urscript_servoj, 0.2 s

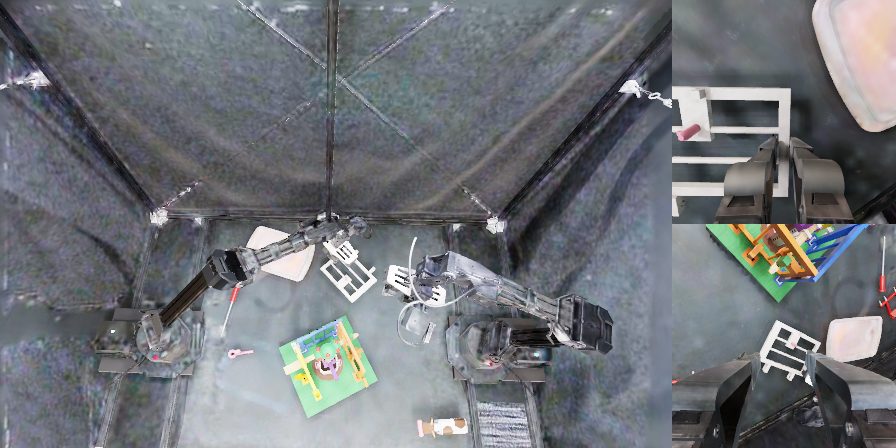R joints -17 -22 8 8 82 -92, 71 -160 318, -3 39 -92, 27 89 37, 35. L joints 30 49 -42 -1 84 -15, 268 -19 44, -4 1 -100, 72 69 -2, 9. Camera -197 -1 1249, 44 -2 -90, 2 -100 3
servoj([-0.3035, -0.3841, 0.1400, 0.1469, 1.4225, -1.6138]) # right
rq_move(120) # right
servoj([0.5285, 0.8637, -0.7370, -0.0215, 1.4625, -0.2609]) # left
rq_move(218) # left

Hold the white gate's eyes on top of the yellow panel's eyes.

servoj([-0.1897, -0.3458, -0.0854, -0.0648, 1.5661, -1.4614]) # right
rq_move(155) # right
servoj([0.5603, 0.7321, -0.7587, -0.1685, 1.4984, -0.2418]) # left
rq_move(255) # left
